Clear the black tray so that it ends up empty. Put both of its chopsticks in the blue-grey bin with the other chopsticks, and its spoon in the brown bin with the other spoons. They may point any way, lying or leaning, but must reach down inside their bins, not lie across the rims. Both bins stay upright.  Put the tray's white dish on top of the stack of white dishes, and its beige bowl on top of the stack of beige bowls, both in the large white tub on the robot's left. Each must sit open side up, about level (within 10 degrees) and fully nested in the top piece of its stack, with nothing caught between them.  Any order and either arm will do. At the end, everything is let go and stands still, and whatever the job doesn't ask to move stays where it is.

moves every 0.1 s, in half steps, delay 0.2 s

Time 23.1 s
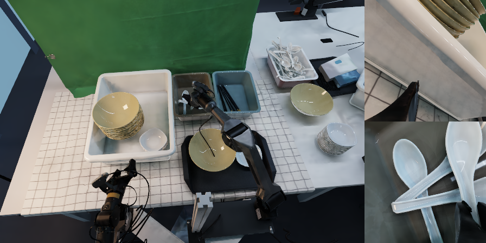C558 R510737429492589545590525465020 L435714331504530595573434518100

R500496500
R498496500
R498496500
R500496500
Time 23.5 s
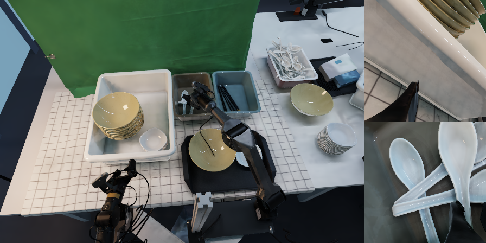C558 R510738429493589545590525465026 L435714331504530595573434518100

R500496500
R500496500
R498496500
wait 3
R501470490 L510494499493510507460
R504444480 L522490500487518515460
R512404457 L538480501480534526460
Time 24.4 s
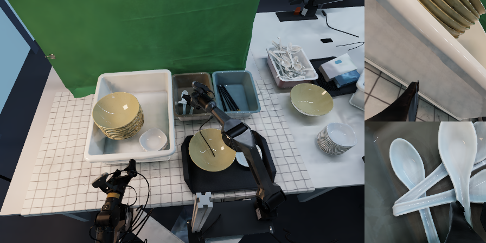C558 R510737429492589545590525465026 L435714331504531595573434518093

R521380439496500496500 L548474502475544536469
R549394414493496487500 L556470505473552542482
R573418398492492479500 L554472506472554548494
R599464388488486471500 L555476511476554548500
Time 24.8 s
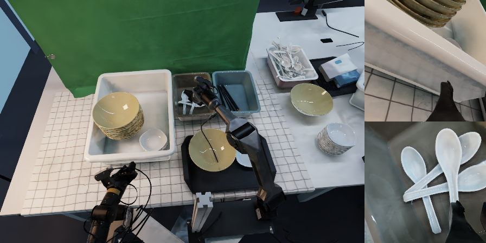C558 R512721423492588546590526465026 L441711331516543589583446511039

R616494387489484467500 L557478513478554550500
R625510390489484465500 L561482517482556551500
R627512396491484465500 L561484519484554551500
R627508400493482465500 L566488521488554551500
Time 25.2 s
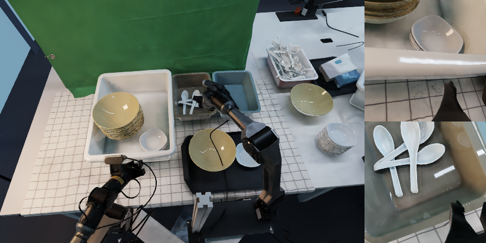C558 R527712404501591540595512470026 L451707332528560574595470489036

R625508400493482465500 L570490522490554551500
R625508400493482465500 L577494520494556554500
R625508398491482465500 L581498519496556552500
R625508398491482465500 L589502515500556552500
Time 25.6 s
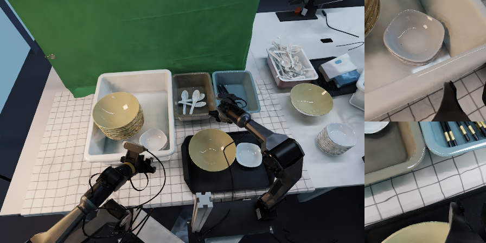C558 R547713386514592537597494478026 L462705335530574560592494461036

R625508398491484465500 L593506514502556552500
R629510394489484463500 L602510506504556552500
R629512392489484461500 L604512502506556553500
R629516390487484459500 L611518493510556551500
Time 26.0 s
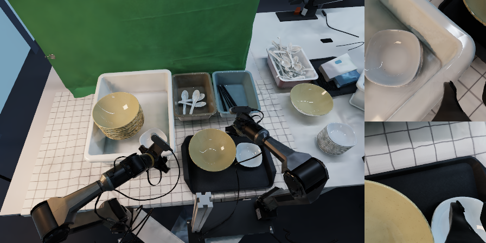C558 R566713369525590536597478488026 L477706338525583549573517434036

R627520388485482459500 L613520487514556551500
R622532387484482455500 L618528475516556549500
R618542385484480453500 L619530468518556548500
R594544405485484457500 L620536454522556546500
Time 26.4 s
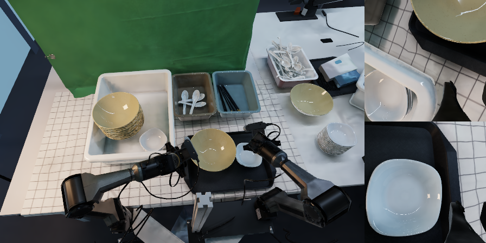C558 R586716351538585535591459499026 L496710337516587546541537416036

R572542426487486463500 L621538446524556546500
R541524459492490475500 L601534448523546538500
R524510480495496486500 L580528454520536530500
R513498493499500492500 L540514473512520519500
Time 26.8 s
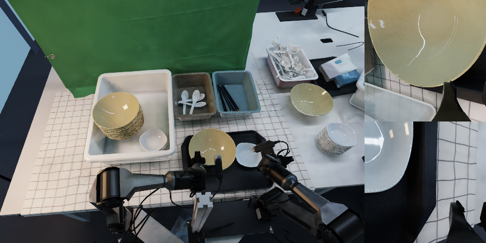C558 R600723336551579534581443510026 L516717329511585551502551414036

R508498497498502494500 L517502489507508511500
R508498497498502494500 L502496500506502504500
R508498495496502494500 L498496502
R508498495496502494500
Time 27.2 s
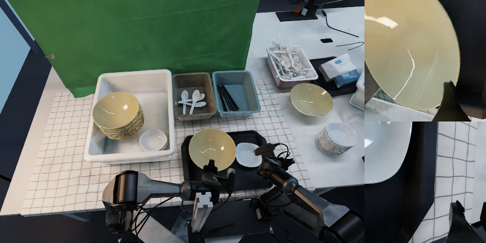C558 R601723335553577535580441511026 L524720324509583555486555418036

R506500496
hold
hold
hold
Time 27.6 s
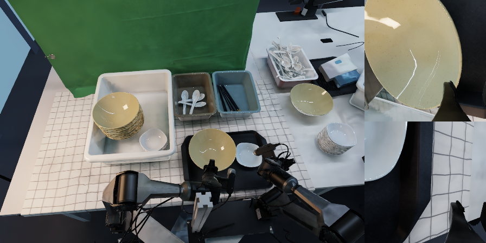C558 R602723335555576534578439511026 L524720324509582556485557419036

hold
hold
L509520511
L515534517
